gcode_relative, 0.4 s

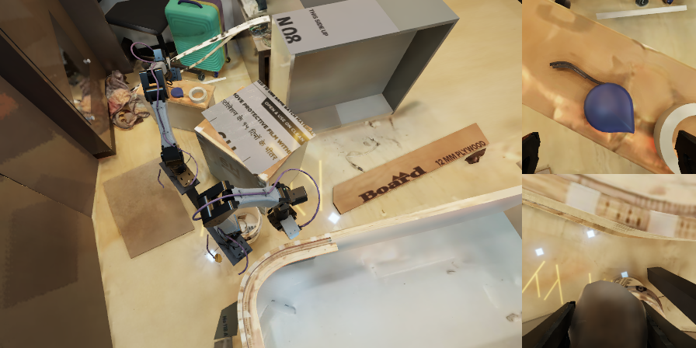R 192 -325 472, -6 -30 -95, -99 10 3, 39. L 269 745 423, 25 49 -83, 89 -45 0, 89. Camera -63 -488 1559, 28 34 -90, 77 -63 0

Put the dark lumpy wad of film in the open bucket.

T1 G91 G1 X-23.0 Y98.0 Z-64.6 A0.7 B3.5 C24.0 S33.6
T2 G91 G1 X0.0 Y0.0 Z0.0 A0.0 B0.0 C0.0 S89.6
